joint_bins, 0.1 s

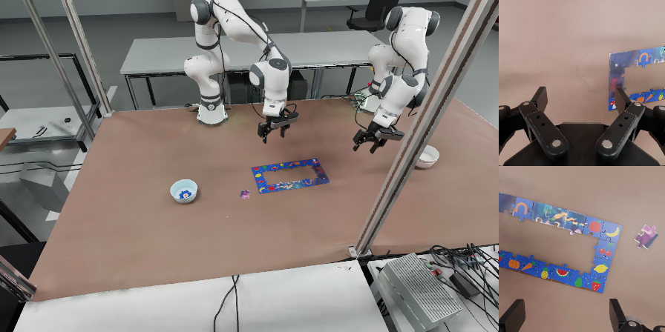R joints 21 10 6 -116 0 126 6, 514 -256 220, 0 0 -100, 36 -93 0, 86. L joints -25 28 -6 -99 -13 134 -22, 587 145 172, 0 -25 -97, 1 -97 25, 84. Camera 1492 -486 987, -73 9 -68, 12 99 0

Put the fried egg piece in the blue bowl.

128 128 128 127 128 128 128 251 128 128 128 128 128 128 128 244
